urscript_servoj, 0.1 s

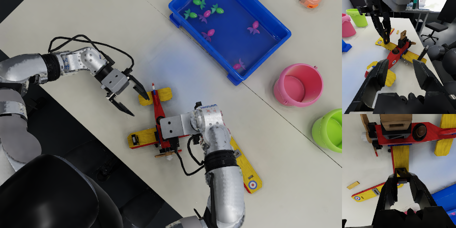R joints -91 -41 91 17 8 -5 67, 284 -64 83, -12 9 -99, 60 80 0, 28. L joints -45 62 -69 17 -52 -30 -56, 234 76 96, -3 -94 -34, -100 2 1, 49. Camera 192 -68 905, 10 8 -99, 65 -76 0
servoj([-1.5891, -0.7089, 1.5948, 0.2917, 0.1349, -0.0945, 1.1669]) # right
rq_move(170) # right
servoj([-0.7929, 1.0840, -1.1990, 0.3007, -0.9123, -0.5225, -0.9766]) # left
rq_move(105) # left

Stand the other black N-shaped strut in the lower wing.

servoj([-1.5767, -0.6990, 1.5966, 0.3169, 0.1280, -0.1202, 1.1577]) # right
rq_move(255) # right
rq_move(103) # left
